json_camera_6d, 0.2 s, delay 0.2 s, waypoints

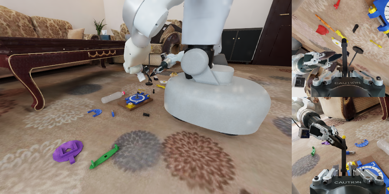R 49 -180 1011, -64 62 -46, -59 -2 81, 24. L 5 -191 978, 27 -3 96, -86 45 25, 11. Camera 474, 0 -91 -41
{"right": {"position": [0.049, -0.180, 1.011], "rotation": [-0.490, -0.787, -0.374, -0.590, -0.016, 0.807], "gripper": 0.024}, "left": {"position": [0.005, -0.191, 0.978], "rotation": [0.439, 0.893, -0.100, -0.856, 0.450, 0.254], "gripper": 0.011}}

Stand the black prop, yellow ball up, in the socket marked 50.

{"right": {"position": [0.061, -0.192, 1.020], "rotation": [-0.493, -0.786, -0.371, -0.588, -0.013, 0.809], "gripper": 0.025}, "left": {"position": [0.005, -0.191, 0.979], "rotation": [0.437, 0.893, -0.104, -0.856, 0.449, 0.256], "gripper": 0.000}}
